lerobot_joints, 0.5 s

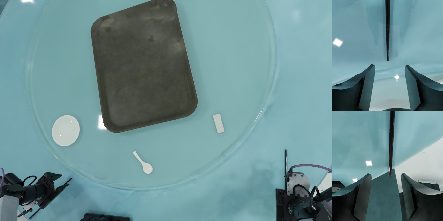R joints -56 94 56 -55 0 -55, 107 -443 10, -2 4 -100, -3 -100 -4, 50. L joints 61 93 55 -52 0 -74, 154 436 11, 0 2 -100, 71 71 1, 49. Camera 304 -209 909, 17 22 -96, 4 -98 -21
{"right_j1.pos": -56.4, "right_j2.pos": 94.1, "right_j3.pos": 56.0, "right_j4.pos": -54.5, "right_j5.pos": -0.2, "right_j6.pos": -54.8, "right_grip.pos": 57, "left_j1.pos": 60.6, "left_j2.pos": 92.5, "left_j3.pos": 54.8, "left_j4.pos": -51.6, "left_j5.pos": -0.5, "left_j6.pos": -74.5, "left_grip.pos": 57}

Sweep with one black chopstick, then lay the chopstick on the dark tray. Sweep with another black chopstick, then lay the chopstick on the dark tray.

{"right_j1.pos": -55.9, "right_j2.pos": 95.8, "right_j3.pos": 53.4, "right_j4.pos": -48.3, "right_j5.pos": -0.1, "right_j6.pos": -54.9, "right_grip.pos": 56, "left_j1.pos": 61.1, "left_j2.pos": 94.6, "left_j3.pos": 52.1, "left_j4.pos": -48.2, "left_j5.pos": -0.1, "left_j6.pos": -73.5, "left_grip.pos": 56}
